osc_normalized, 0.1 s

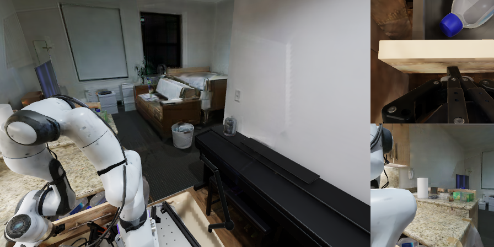R 211 355 -87, 52 -1 -85, -1 -100 0, 0. Camera -576 45 757, 80 -43 -41, -47 -88 0

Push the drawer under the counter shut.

[0.072, -0.002, -0.001, 0.001, -0.056, 0.002, 1.00]
